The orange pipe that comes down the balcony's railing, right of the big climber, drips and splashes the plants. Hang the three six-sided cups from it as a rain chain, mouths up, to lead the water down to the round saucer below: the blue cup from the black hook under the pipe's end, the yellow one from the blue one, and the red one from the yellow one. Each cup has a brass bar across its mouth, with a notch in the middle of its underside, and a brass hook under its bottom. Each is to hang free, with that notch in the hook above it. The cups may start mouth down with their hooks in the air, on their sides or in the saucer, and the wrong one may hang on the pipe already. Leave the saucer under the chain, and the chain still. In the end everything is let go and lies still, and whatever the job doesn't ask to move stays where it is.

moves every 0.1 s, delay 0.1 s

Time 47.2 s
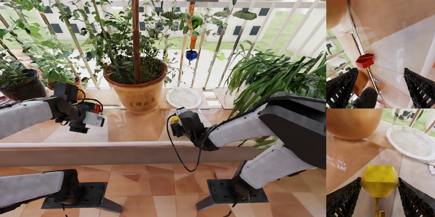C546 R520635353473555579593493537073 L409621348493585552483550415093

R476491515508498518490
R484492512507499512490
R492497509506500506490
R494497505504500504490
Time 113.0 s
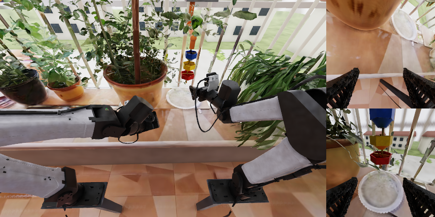C546 R547593385462511592592501538093 L485613334527573563592462505090

hold
hold
hold
hold
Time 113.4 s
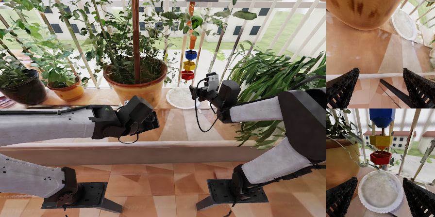C546 R547593385462511592592501538093 L485613334527573563592462505090

hold
hold
hold
hold
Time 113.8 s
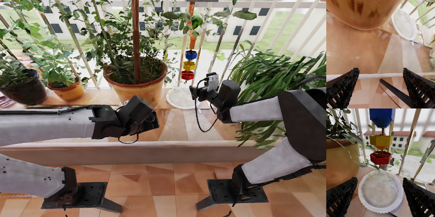C546 R547593385462511592592501538093 L485613334527573563592462505090

done
